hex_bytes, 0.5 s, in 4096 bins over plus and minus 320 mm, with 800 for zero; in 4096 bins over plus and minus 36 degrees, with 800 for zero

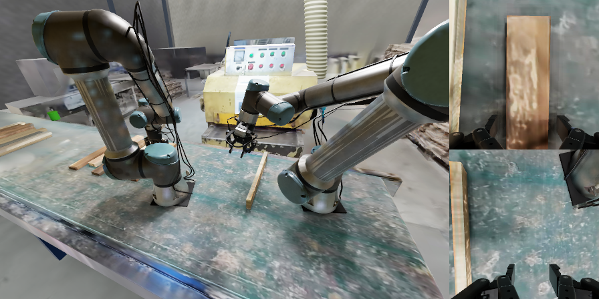R 37 434 694, -25 96 11, -89 -27 37, 50. L -402 554 900, 0 100 0, 95 0 -32, 80. Camera 571, -2 51 86, 100 4 0

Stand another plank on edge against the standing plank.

8008008008008008006CF8018087A97F37FF802CF8
